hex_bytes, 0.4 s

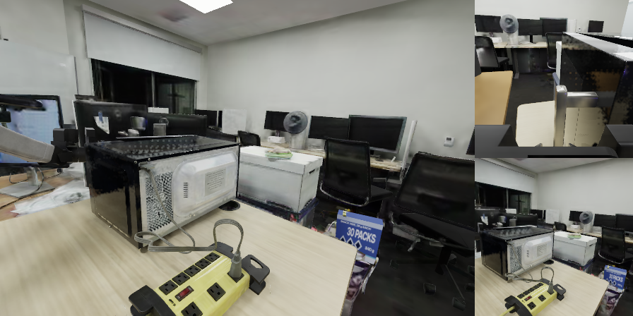R -463 240 801, 77 8 63, 63 -2 -78, 32. Camera 377, 1 22 97, 100 -6 0

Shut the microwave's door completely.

8068BE80379080A7F991A
